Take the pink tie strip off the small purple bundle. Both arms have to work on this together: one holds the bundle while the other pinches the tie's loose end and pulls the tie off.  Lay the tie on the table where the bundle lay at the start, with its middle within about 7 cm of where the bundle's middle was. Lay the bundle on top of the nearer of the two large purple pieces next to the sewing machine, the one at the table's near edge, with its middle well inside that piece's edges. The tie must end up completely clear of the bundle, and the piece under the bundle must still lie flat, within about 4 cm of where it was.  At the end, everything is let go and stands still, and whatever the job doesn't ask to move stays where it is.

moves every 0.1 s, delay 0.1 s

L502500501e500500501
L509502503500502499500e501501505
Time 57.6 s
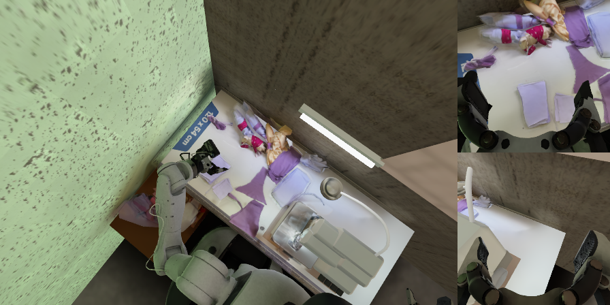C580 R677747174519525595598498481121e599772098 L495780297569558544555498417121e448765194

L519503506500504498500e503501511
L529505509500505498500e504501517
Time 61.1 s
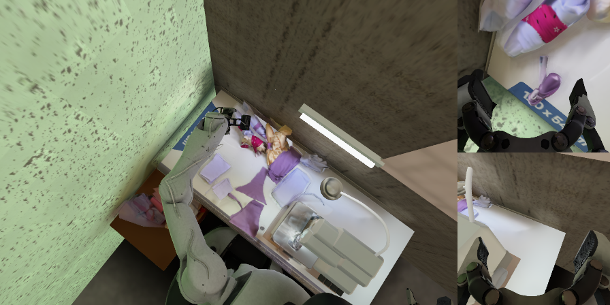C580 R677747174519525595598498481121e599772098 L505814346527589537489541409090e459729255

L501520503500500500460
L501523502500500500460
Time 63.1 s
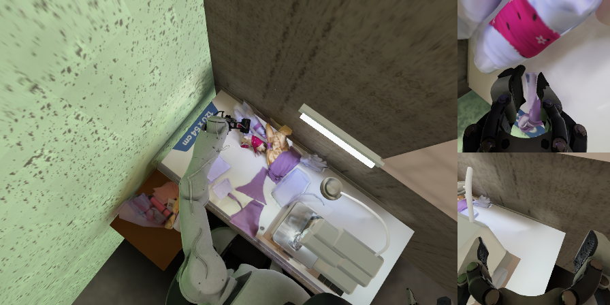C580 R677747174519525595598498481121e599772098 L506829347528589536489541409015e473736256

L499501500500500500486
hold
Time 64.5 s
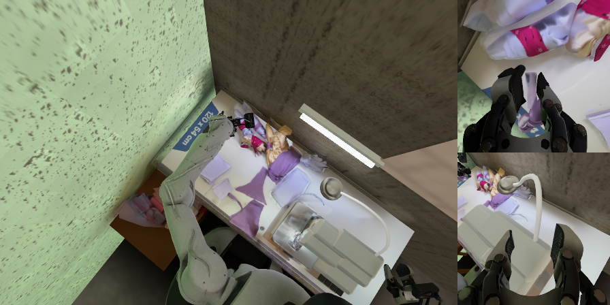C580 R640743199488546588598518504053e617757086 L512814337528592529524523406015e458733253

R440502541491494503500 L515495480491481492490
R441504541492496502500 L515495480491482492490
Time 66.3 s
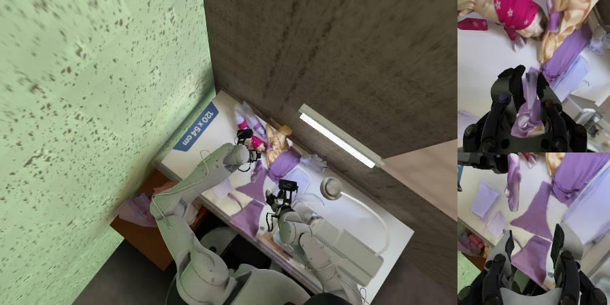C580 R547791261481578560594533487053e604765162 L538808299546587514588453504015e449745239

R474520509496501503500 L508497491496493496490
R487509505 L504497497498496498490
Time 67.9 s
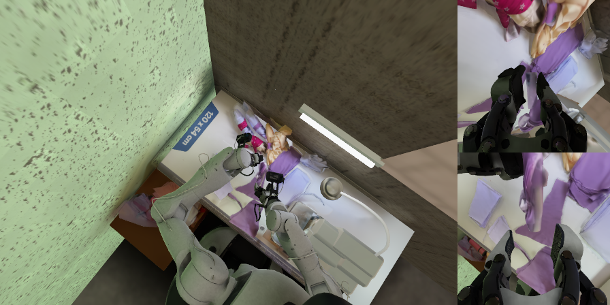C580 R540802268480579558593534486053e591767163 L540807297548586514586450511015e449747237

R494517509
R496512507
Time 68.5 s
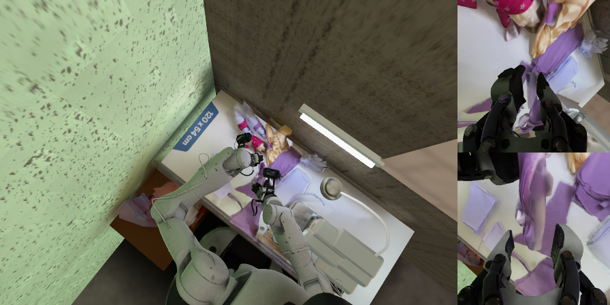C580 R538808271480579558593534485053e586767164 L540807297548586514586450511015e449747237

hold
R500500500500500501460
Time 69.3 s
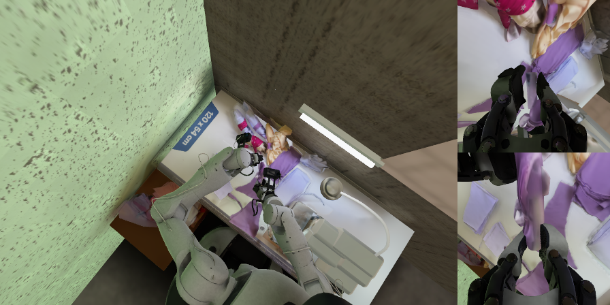C580 R538807271479579558592535485016e586767164 L540807297548586514586450512014e449747237

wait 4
L498499504
L496499507
L492497513
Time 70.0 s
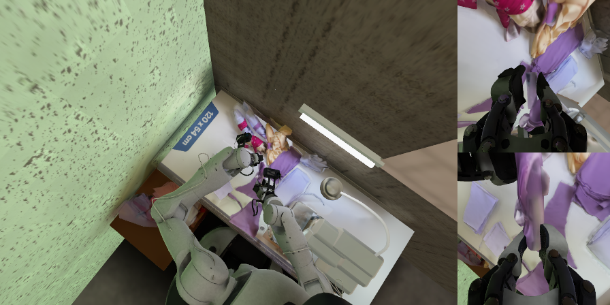C580 R538807271479579558593535485016e587767164 L540807297549586513586450511014e449747237

L488496518
R500500500500500500486 L486496520
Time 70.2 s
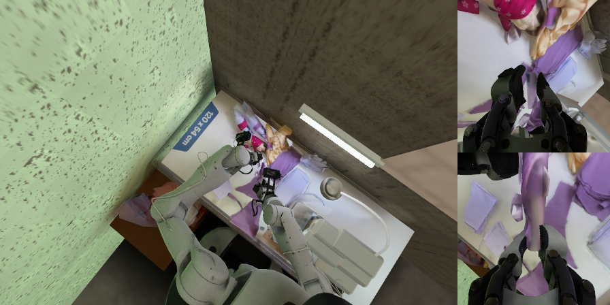C580 R538808271479579558593535486012e586767164 L538806300549586514586450511014e449746238

R501500501500500500488 L487496519
R501500501500500500488 L489496517
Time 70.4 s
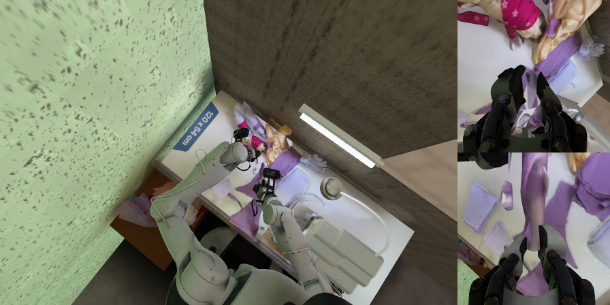C580 R538808271479579558593535486012e586767164 L536806304549586514586449511014e449745239

R501500501500500500489 L490497514
L494499507
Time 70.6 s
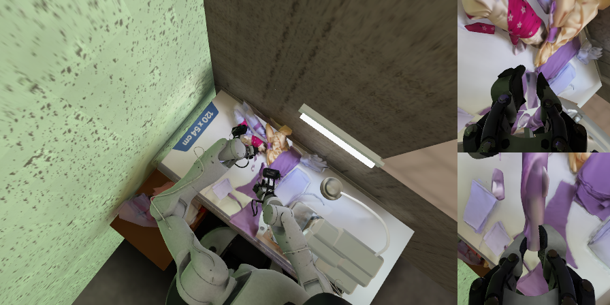C580 R538808271479579558593535486012e586767164 L535805306549586514586449511014e449744240

L496500503
L498501501
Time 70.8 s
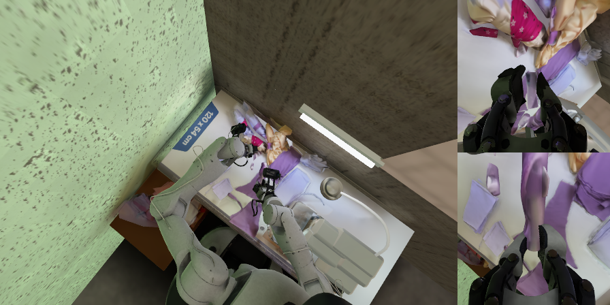C580 R538808271479579557593535486012e587767164 L534805307549586514586450511014e449744240

L498501501
L498501501
L498501501
L498500501
L498500501
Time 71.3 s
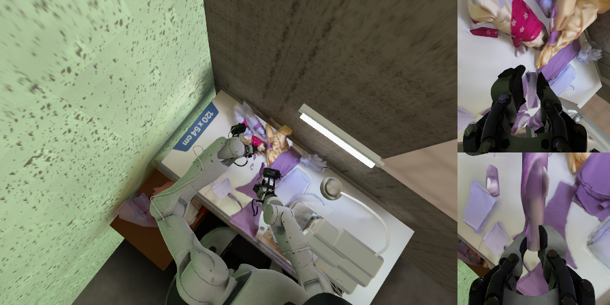C580 R538808271479579557593535486012e587767164 L534805307549586514586450511014e449744240

hold
hold
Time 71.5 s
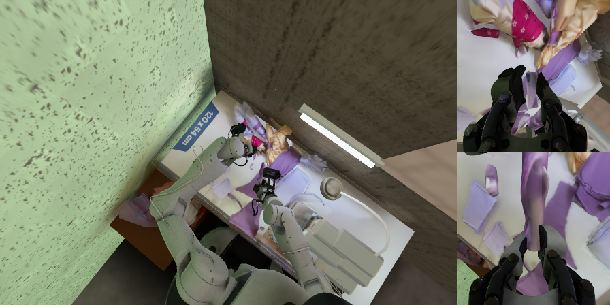C580 R538808271479579557593535486012e587767164 L534805307548586514586450511014e449743241

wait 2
R499500496 L498501504502503501490
R497501492499500501490 L495501507504506503490
R496503486498499503490 L492502511506509505490
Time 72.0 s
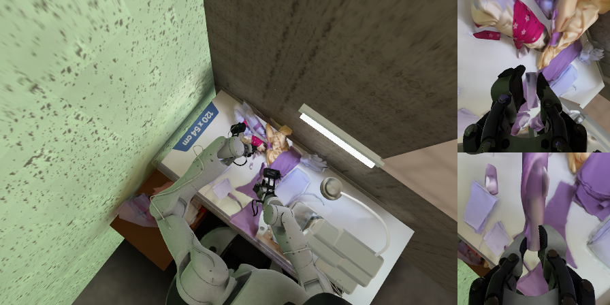C580 R537808270478579557592536486012e587768163 L533805308547587515587451506014e449742241

R496503484498499503490 L490502514507512506490
R496504481497499503490 L487503517509514507490
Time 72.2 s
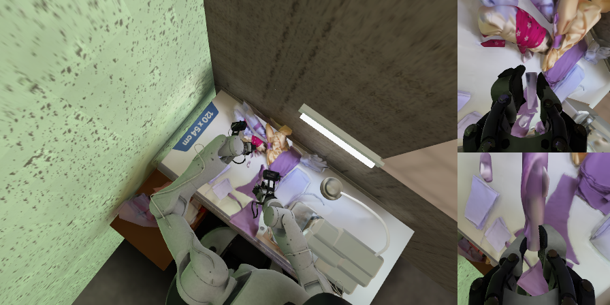C580 R537808267476579556592538486012e587769161 L531806311545588515589455496014e449741243

R494503479497499504490 L485503520511516508490
R493504476497499504490 L484504521511517509490
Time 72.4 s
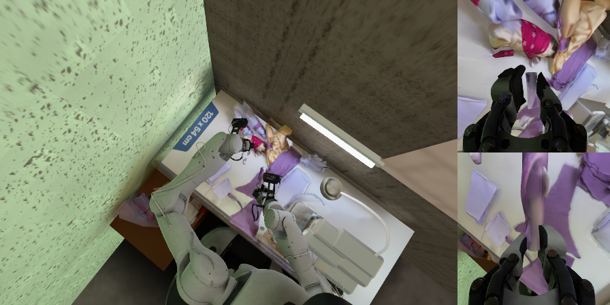C580 R536808263473580554591540486012e588770159 L528807315542589517590461481014e450739245

R493505473497499505490 L484504522511518509490
R492506470496499506490e496511475 L484503522511518509490
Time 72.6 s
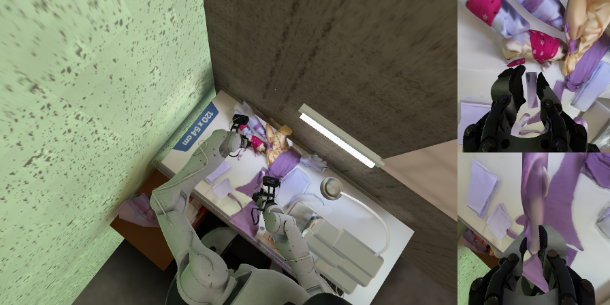C580 R534809258470580552589543486012e589772155 L524808319538590519589469466014e451737247

R492506467495499506490e494511473 L483504522512517509490
R490505467495499506490 L484504522512518509490
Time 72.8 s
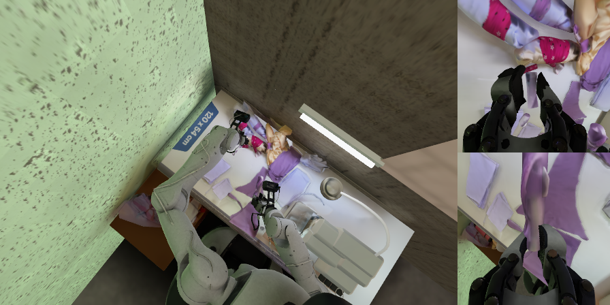C580 R533810251466580549588546485012e588774150 L521808324535591522585479452014e452735248

R491505467496499506490 L484504522511518510490
R492505466496499506490 L484503522511517509490
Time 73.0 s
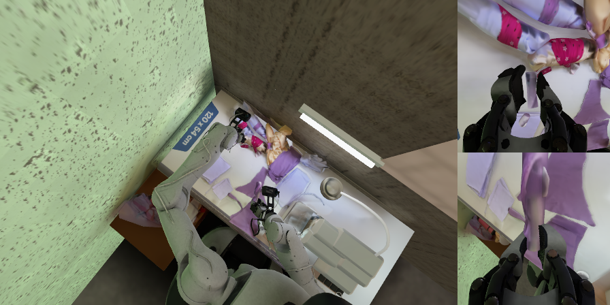C580 R531811245463580547586549484012e588776145 L517810328531592525578490439014e453734250

R492506465495498506490 L486503522512518508490
R492506466495498506490e493506471 L485505521512518509490
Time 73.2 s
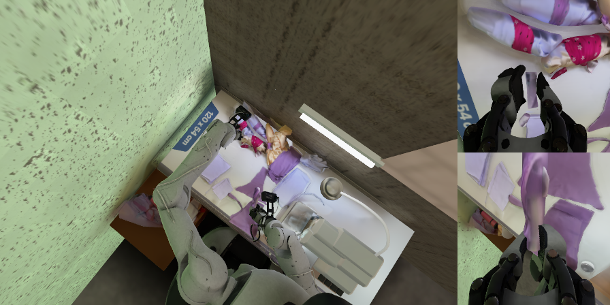C580 R529812238458580543584552484012e588777140 L514810333530591529569501428014e454733251

R492505468496499506490e490506469 L484504522511517509490
R492508470496500506490 L484504521511518509490
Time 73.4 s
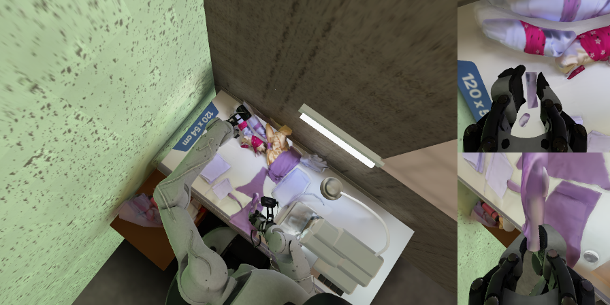C580 R527813232455579541582555483012e587778135 L510811337527590533559512420014e454732251

R493511473496499505490 L485504521512518509490
R496515481497499504490 L485504520511518509490
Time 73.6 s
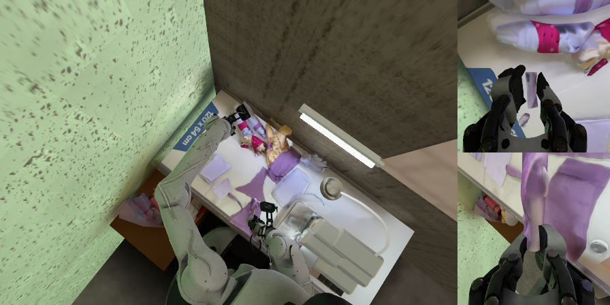C580 R526815226452579538580558482012e586778130 L507812342526589538546523414014e455732252

R497517487498500503490 L485504521511518509490
R499519491 L488514518509515507490
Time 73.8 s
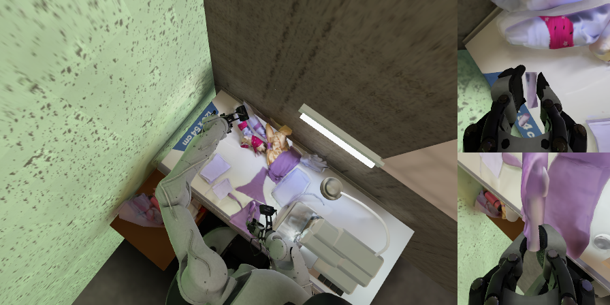C580 R525818224450578537578559482012e586779127 L503812347525587542532534411014e456731253

R499518494 L491525513507512506490
R500514497 L495530506504506504490
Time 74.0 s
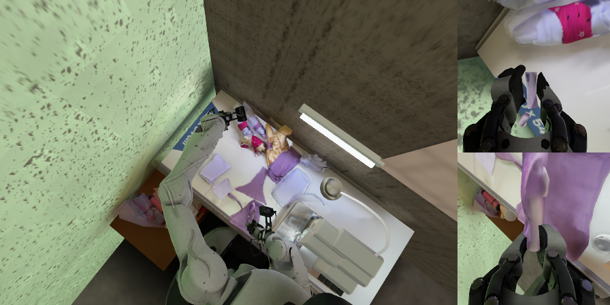C580 R525822223449578537578560482012e585779126 L501817350526586545522540411014e459732254

R500512498 L499530501
R500509499 L502523499
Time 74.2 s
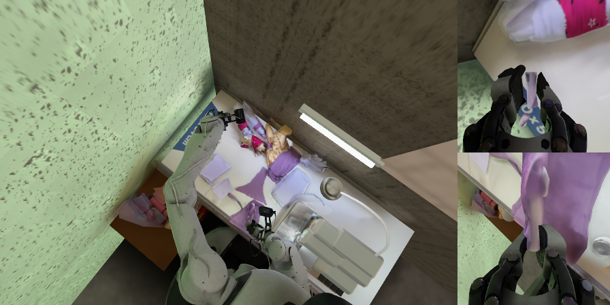C580 R525824223449578537578560482012e585779125 L500823351525585545520541411014e463734254

R500507499 L502516499
R500503499 L502507500
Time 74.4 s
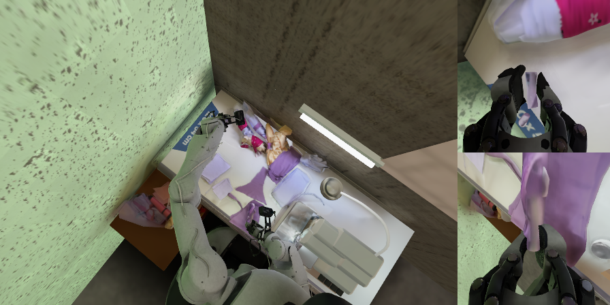C580 R525825223450578537578559481012e585779125 L500827350525586545520541411014e466736254

L503503499
L503500500
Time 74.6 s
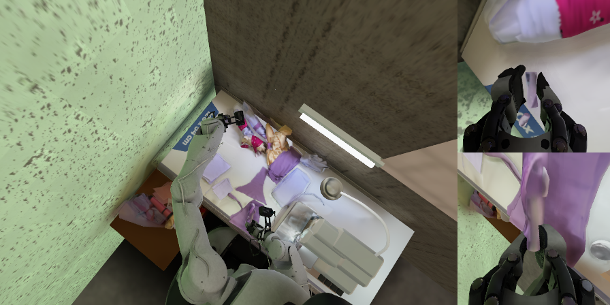C580 R525825223449578537578559481012e585779125 L500827350525586545521541411014e466736254

L503500499
L502500499
L503500499
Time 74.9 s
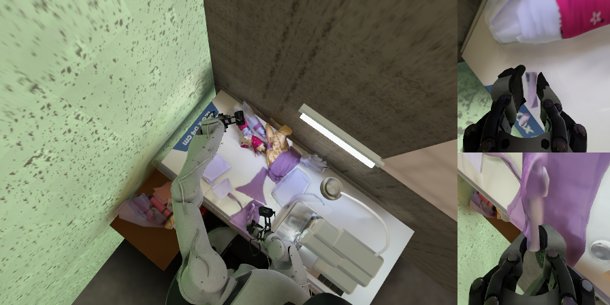C580 R525826222449578537578559481012e585779125 L500827350525586545520541411014e466736254

hold
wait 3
R501499500500500500523 L500499500500501500521
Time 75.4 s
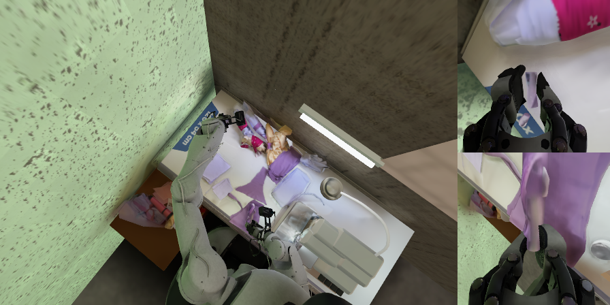C580 R525826222449578537578559481012e585779125 L501827350525586545520541411014e466736254

R502498499500500500523 L500497500500501500521
R503495498500500500517 L499493499500500500516
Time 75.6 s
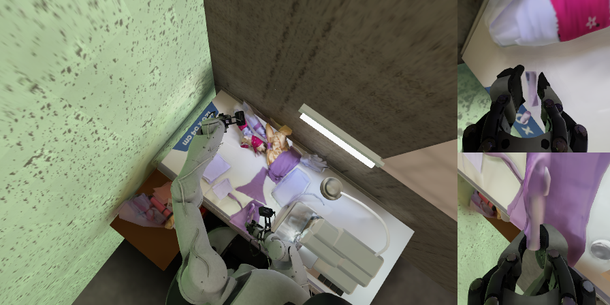C580 R525825222450578537578559481030e585779125 L501827350525586545520541411031e466736254

R504493496 L499490499
R506489496 L498487499
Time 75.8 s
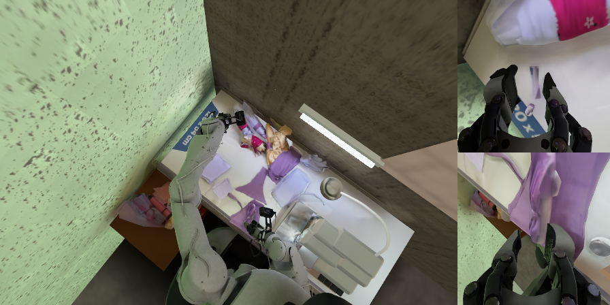C580 R526824222449578537578560481033e586779124 L501825350525586545520541411033e464735254

R507487495 L498484499
R506483497 L498480498
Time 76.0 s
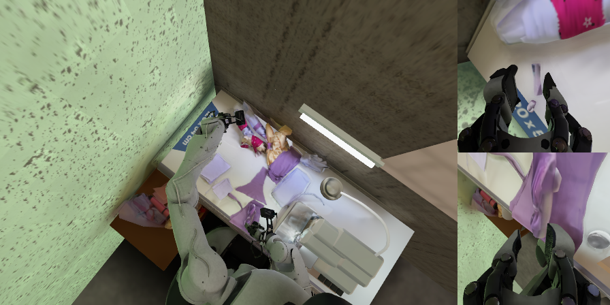C580 R527821221449578537578560481033e587779124 L500822350525586545520541411033e461734254

R506480497 L499478498
R505478499 L499478498
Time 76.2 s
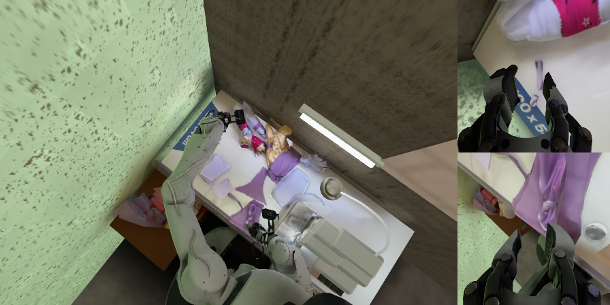C580 R528817220449578537578560481033e588779124 L500818349525586545520541411033e458732253

R504479499 L499479498
R502482499 L499481498
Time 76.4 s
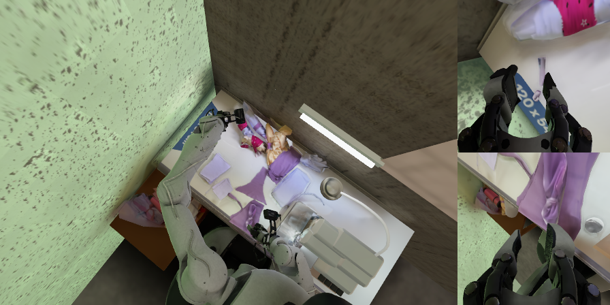C580 R529813220449578537578560481033e589779124 L500813349525586545520541411033e455730253

R501484499 L499484498
R501491499 L499491499
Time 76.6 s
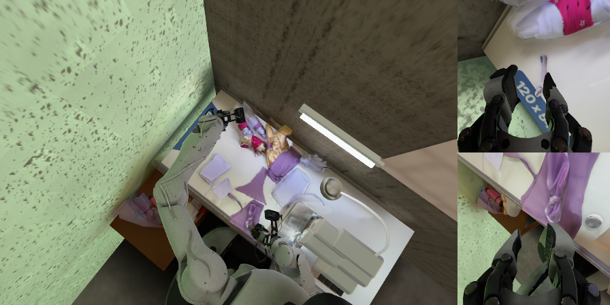C580 R529810219449578537578560481033e590779125 L500810348525586545520541411033e453729253

R500497500 L500497499
hold
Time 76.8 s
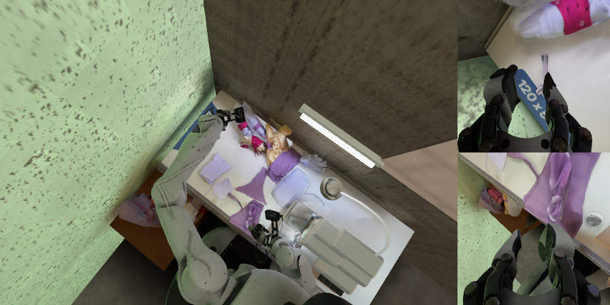C580 R530809220449578537578560481033e590779125 L500809348525586545520541411033e452728252

hold
hold
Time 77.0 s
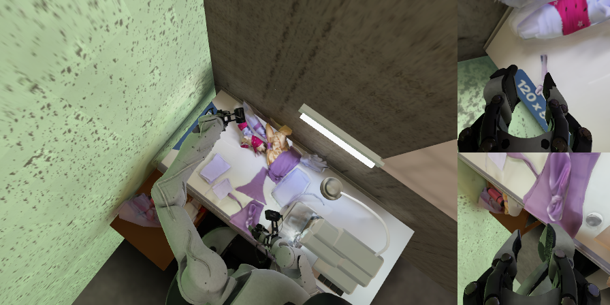C580 R530809220449578537578560481033e590779125 L500809348525586545520541411033e452728252

hold
hold
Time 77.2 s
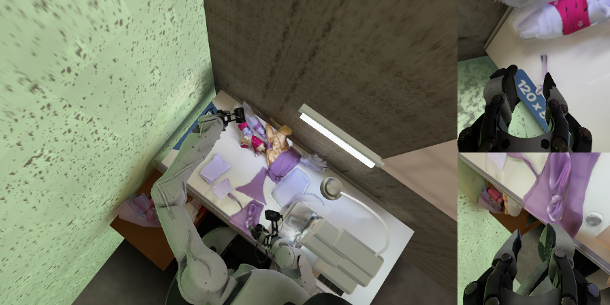C580 R529809219449578537578560481033e590779125 L500809348525586545520541411033e452728252

hold
hold
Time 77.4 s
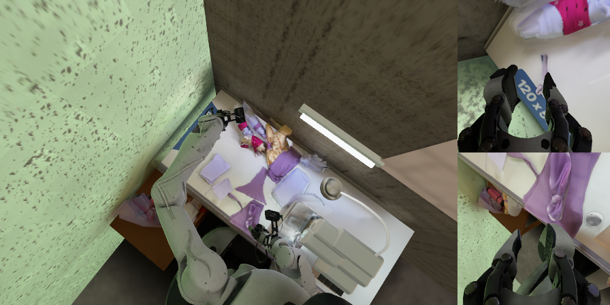C580 R529809219449578537578560481033e590779125 L500809348525585545520541411033e452728252

hold
hold
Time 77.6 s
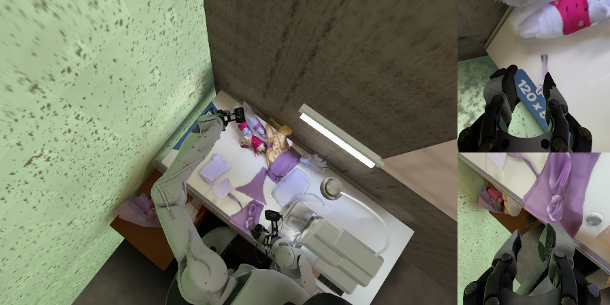C580 R529809219449578537578560481033e590779125 L500809348525585545520541411033e452728252

hold
hold
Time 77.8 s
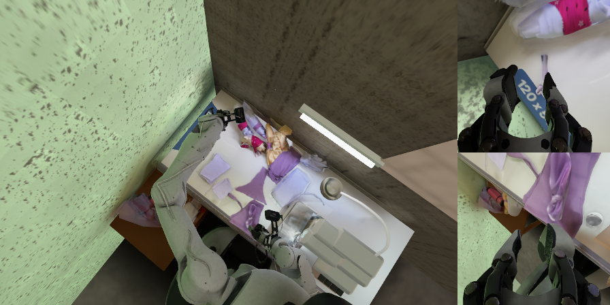C580 R529809219449578537578560481033e590778125 L500809348525585545520541411033e452728252

hold
hold
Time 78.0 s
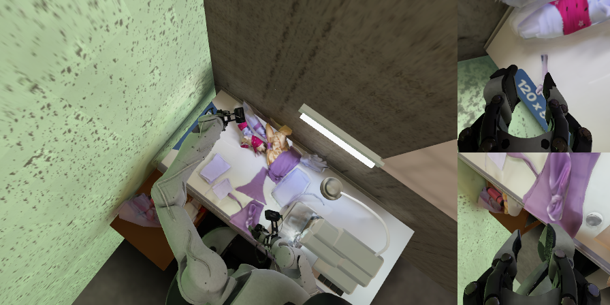C580 R529809219449578537578559481033e590778125 L500809348525586545520541411033e452728252

hold
hold
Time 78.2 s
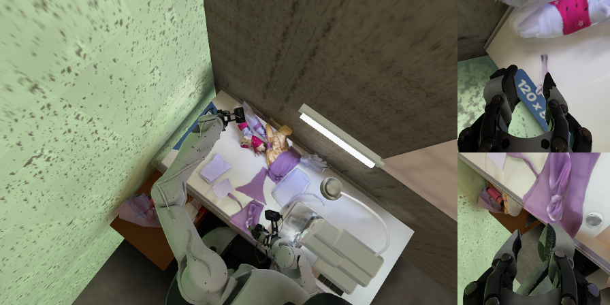C580 R529809219449578537578559481033e590778125 L500809348525586545520541411033e452728252

done
